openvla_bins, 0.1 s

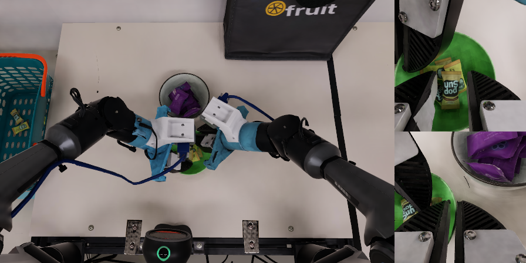R 8 8 676, -63 -1 77, 50 -77 40, 6. L -25 53 656, 56 33 76, -2 93 -38, 32. Camera 847, -1 -27 -96

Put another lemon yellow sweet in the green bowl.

128 128 128 128 128 128 0 121 124 116 125 124 110 90
